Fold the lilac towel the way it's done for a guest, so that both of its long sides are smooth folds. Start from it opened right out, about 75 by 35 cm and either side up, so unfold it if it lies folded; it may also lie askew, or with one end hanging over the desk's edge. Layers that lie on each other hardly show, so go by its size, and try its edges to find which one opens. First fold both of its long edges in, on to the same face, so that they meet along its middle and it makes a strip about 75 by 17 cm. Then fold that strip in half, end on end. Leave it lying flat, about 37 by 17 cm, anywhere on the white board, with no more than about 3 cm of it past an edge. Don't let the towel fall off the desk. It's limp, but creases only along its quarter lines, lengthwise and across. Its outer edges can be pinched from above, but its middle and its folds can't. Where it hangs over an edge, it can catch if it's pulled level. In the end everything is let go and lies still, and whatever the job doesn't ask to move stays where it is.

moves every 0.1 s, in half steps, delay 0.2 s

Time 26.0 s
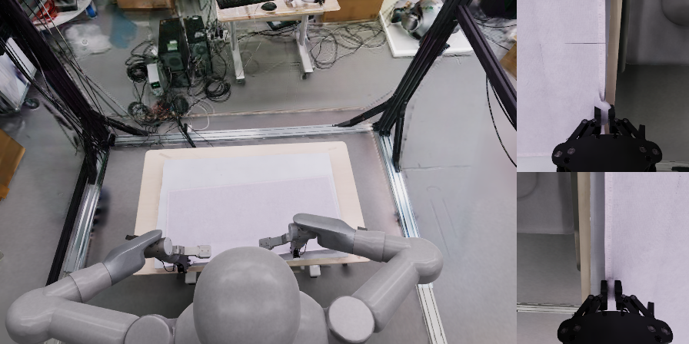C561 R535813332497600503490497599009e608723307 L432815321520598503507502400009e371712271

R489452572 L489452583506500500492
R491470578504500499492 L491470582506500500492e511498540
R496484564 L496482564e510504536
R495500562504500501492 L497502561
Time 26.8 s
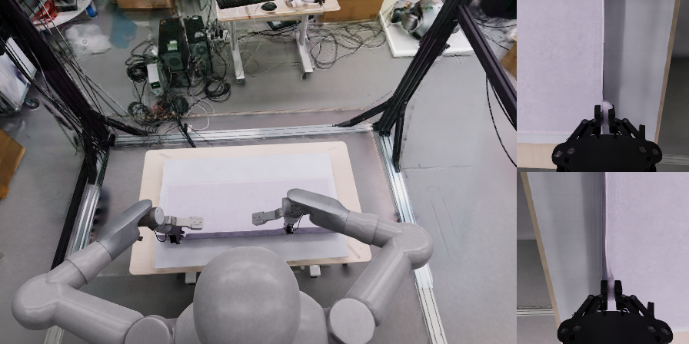C561 R529803356495600507493492599009e599718316 L426805349520598509505508400009e375710280

R497548531 L498544529
R500538513498500499492 L500536511
R500538500 L499536502
R500538494 L501538496
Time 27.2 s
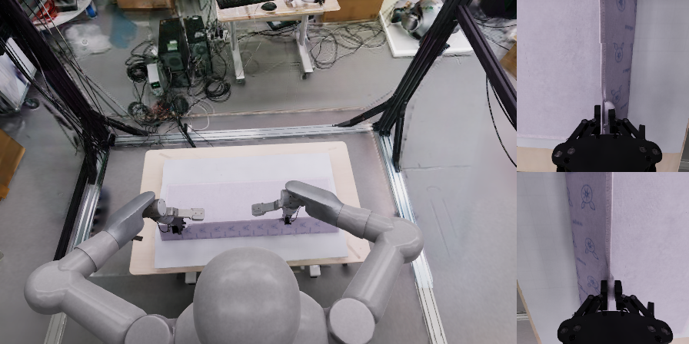C561 R529808366495599511493489599009e595720319 L426810358520597511506510401010e378711287

R500538489494498498492 L501540492
R501534485492498497492 L501538485
R501530485494498498492 L501536479
R501528485 L502534477494502500490
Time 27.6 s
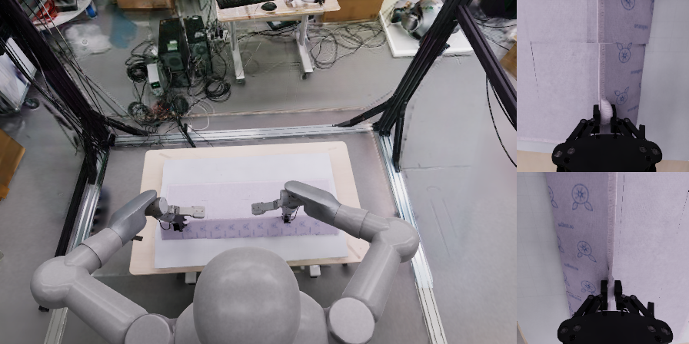C561 R529813368495599511493488599009e593722319 L426813362520597513506512401012e380713290

R500526487 L502536477494502500490
R500526489 L501536475492500499490
R499522491 L499534472491500501490
R500514489 L500530470491500501490
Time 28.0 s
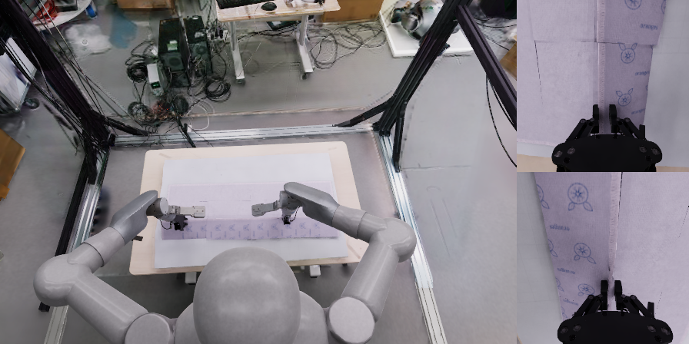C561 R529816368496599511493489599009e592723319 L426816363520597515506514401013e381714291

R498510489 L501526468491502501490
R497508490 L499522468491502501490
R497506490 L498522470491500501490
R498504493 L498522470491500501490
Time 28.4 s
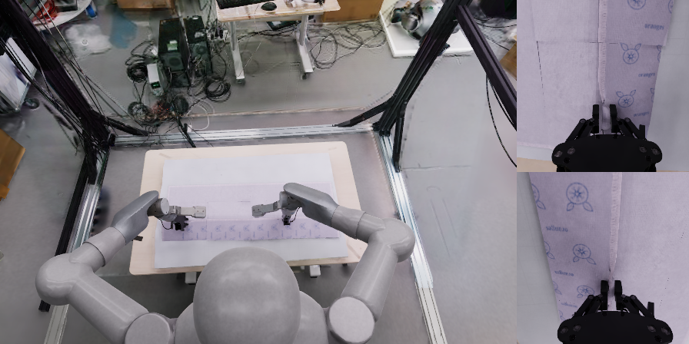C561 R529818368496599510493490599009e592724320 L426817363520597515506514401014e381715292

R498504493 L498520470491502501490
R498504493 L498520471491502501490
R498504495 L498520471491500501490
R497502497 L499518474493500502490
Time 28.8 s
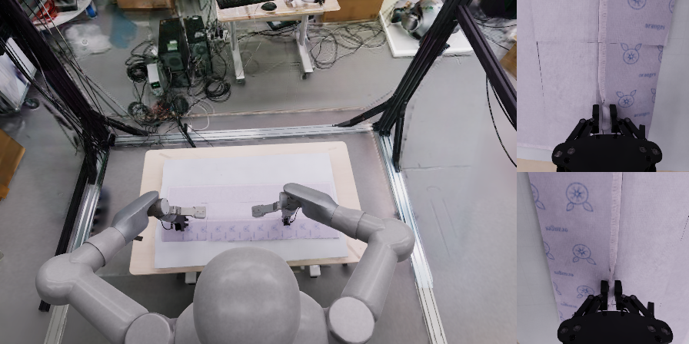C561 R529818367496599510493490599009e592724320 L426817363520597514506513401014e381715292

R499500497 L499518474494500500490
L498518476494500500490
L498516476494500500490
L498516476494500500490
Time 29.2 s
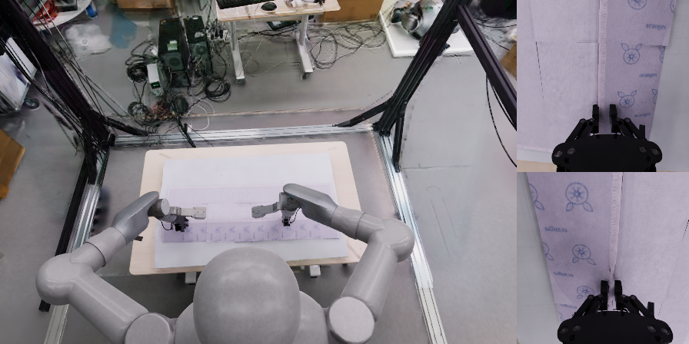C561 R529819367496600509493491599009e592724320 L426818362520597513506513401014e381715292

L499514478494500500490
L499514478494500500490
L499514480494500500490
L499512480
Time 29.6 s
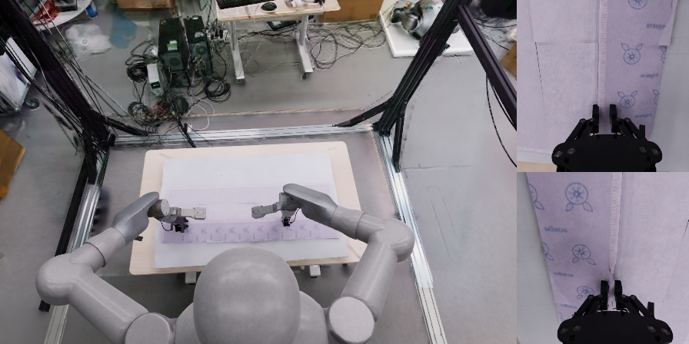C561 R529819367496600509492491599009e592724320 L426818362520597513506512401014e381715292

L499512480
L500512483
L500510483
L500510483
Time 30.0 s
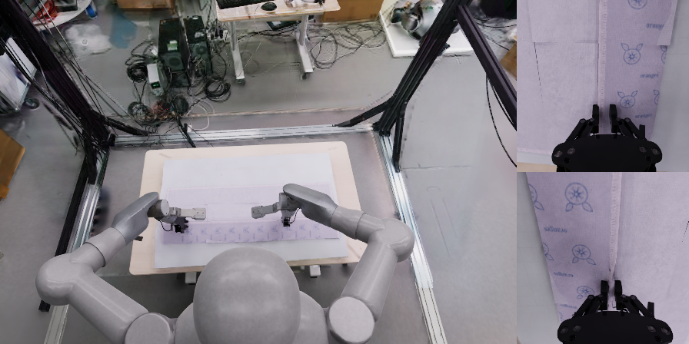C561 R529819367496600509492491599009e592724320 L426818361521597512506511401014e381715292

L499510485
L499510485
L499510485
L499510485
L499510485
L499510485
L501510485
L500508487
L498508487
L498508487
L500508487
L500508487
L500508487
L500508487
L500508487
L500508487
R500496500500500500518 L500504487497500501514
R500492500500500500518 L500500487497500501513
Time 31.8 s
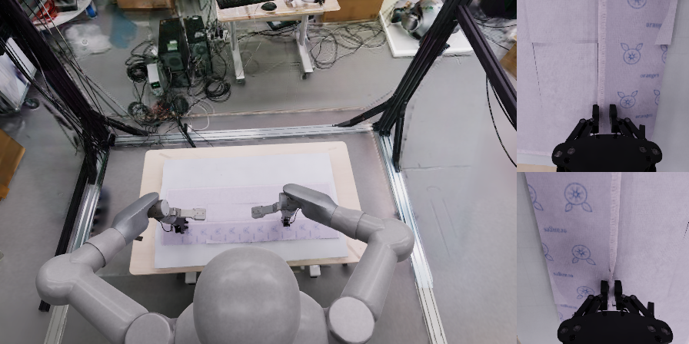C561 R529819367496600509492491599009e592724320 L426819361521597512506511401014e381715291

R500480500500500500515 L499488491497500501511
R501472503 L495472502
R503464503 L496462505
R501460503 L496458505
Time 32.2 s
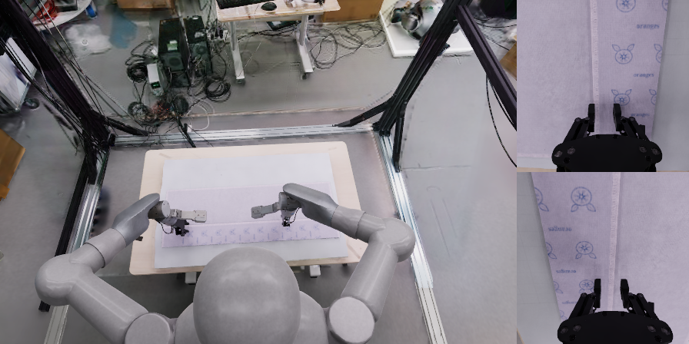C561 R528816366496600509492491599025e592723320 L427818358520597509505508400025e381714291

R501474503 L495470507
R501488503 L497486509
L496496505
L496496505
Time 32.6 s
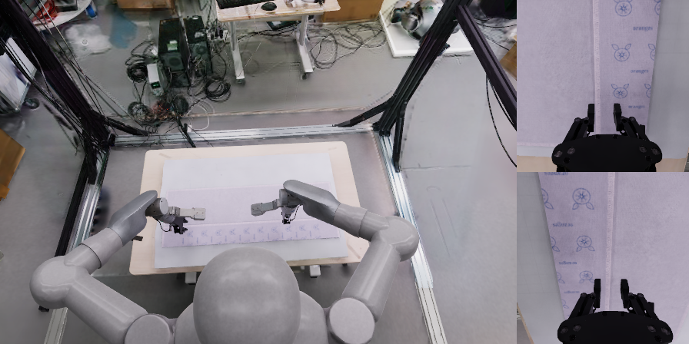C561 R528811366496600509492491599026e593720320 L427813358520597509505508400025e380712290

L496496505
L496496505
L497498503
hold
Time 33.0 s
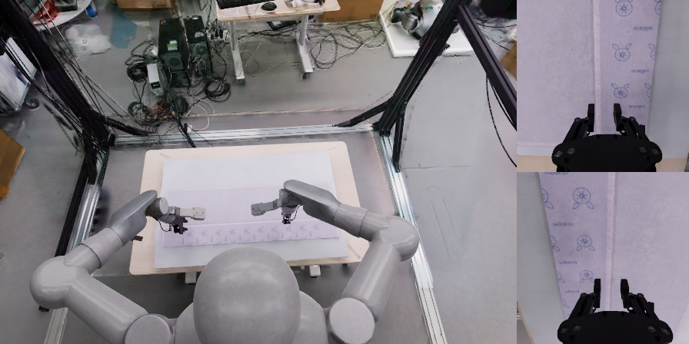C561 R528811366496600509492491599026e593720320 L426812358520597509505508400025e380712290

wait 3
R514504520 L501504522501500503500
R528508540503500499500 L500506540502500505500
R541510557505502498500 L506510553504500506500
R542512560506502500500 L505512555504500508500
R536510553 L506512547502500505500
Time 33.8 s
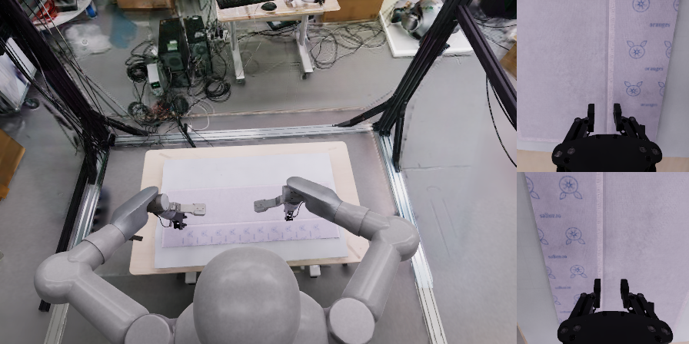C561 R532811371496599510492490599026e593720320 L425813364517598511506511401025e382712293

R537510552505500498500 L506510547502500505500
R542512556505500498500 L505512551504500508500
R536512553505500498500 L509512550504502508500
R538514554 L509512552502502505500
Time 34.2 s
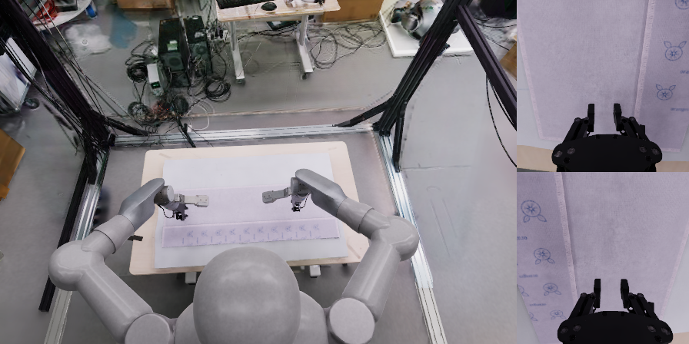C561 R541813384496599514493486599026e592720320 L425815376511598515507514401025e389714301

R537514556504500499500 L507512556502500505500
R540512555 L509512552504500508500
R538514554505500498500 L509512550504500508500
R536514553505500498500 L509512552502500505500e547528530
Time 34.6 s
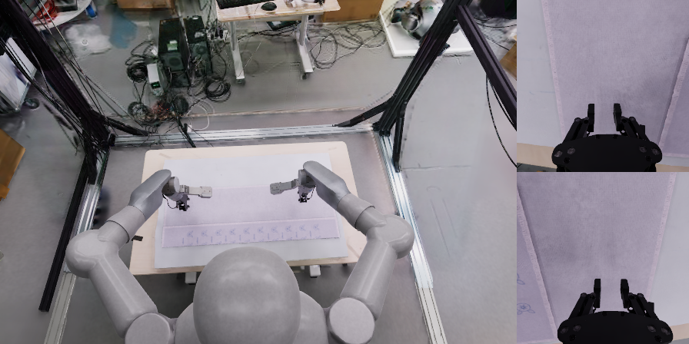C561 R549815395497599517494483598026e589721322 L425816387506598518507517402025e397717308

R534514548505500498500 L508512548502500505500e547528528
R522508533 L511512528
R515508524 L507510522501502503500
R515508524502500501500 L504508523
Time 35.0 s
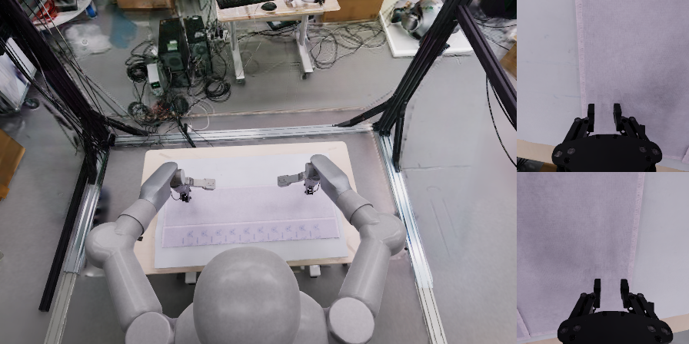C561 R555817404498598520494480598026e586723323 L426817396502598520507520402025e405720313

R517508523 L507508522499502502500
R512506519503500499500 L507508515499502502500
R507506517 L506508513501502503500
R503506514 L505508510
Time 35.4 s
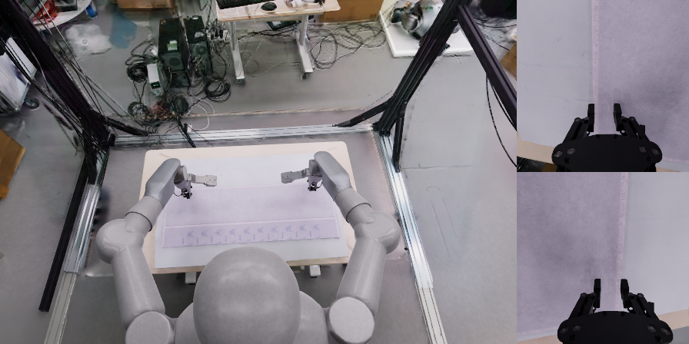C561 R559818409498598521494479598026e582725324 L426818401501598521507521402025e410722316

R506506513 L505506510
R505504510 L505506508499500502500
R505504510503500499500 L505506508
R504504508 L507506505
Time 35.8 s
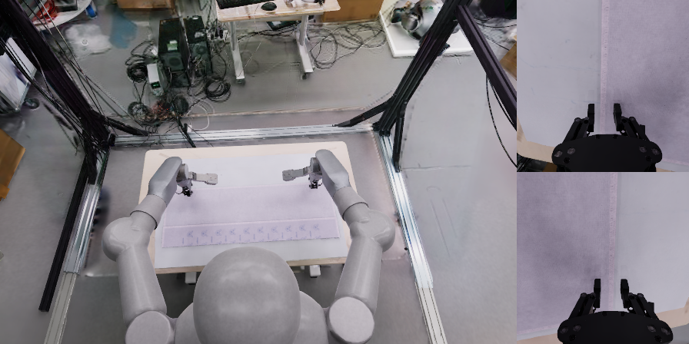C561 R561818412498598522494478597026e580725325 L426819404500598522507522403025e413724317

R501504504 L504504501
R497504501 L505504498
R496502501 L505504498
R496502501 L505504498
